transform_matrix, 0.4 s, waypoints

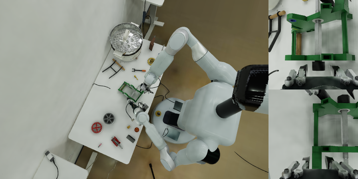R 425 -77 44, 10 23 -97, 96 -28 3, 35. L 514 41 52, 58 -41 -71, -70 20 -68, 49. Camera 390 213 1336, 9 -21 -97, -93 -37 0
right matrix: 0.265 0.960 0.095 0.425 0.932 -0.280 0.230 -0.077 0.248 0.028 -0.968 0.044; gripper: 0.035
left matrix: -0.418 -0.703 0.575 0.514 -0.892 0.197 -0.407 0.041 0.173 -0.683 -0.709 0.052; gripper: 0.049

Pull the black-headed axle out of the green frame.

right matrix: 0.263 0.960 0.095 0.425 0.932 -0.278 0.231 -0.077 0.248 0.028 -0.968 0.044
left matrix: -0.419 -0.701 0.576 0.519 -0.891 0.197 -0.408 0.038 0.173 -0.685 -0.708 0.047; gripper: 0.050
